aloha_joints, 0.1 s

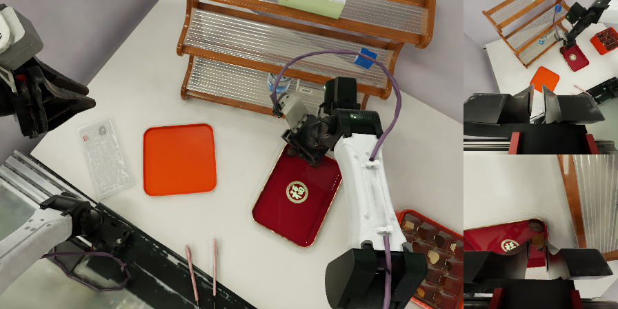R joints 30 140 125 -63 -17 -54, 434 -44 48, 4 36 -93, 99 -10 0, 28. L joints 15 54 88 -71 36 24, 207 283 372, 80 -36 -48, -40 -92 1, 20. Camera 150 -1 762, 24 14 -96, 53 -85 1
[0.265, 0.941, 1.535, -1.245, 0.632, 0.418, 0.23, 0.519, 2.449, 2.179, -1.093, -0.302, -0.948, 0.32]

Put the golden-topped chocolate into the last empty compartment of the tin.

[0.265, 0.941, 1.535, -1.245, 0.632, 0.418, 0.23, 0.476, 2.239, 2.008, -1.083, -0.258, -0.750, 0.24]
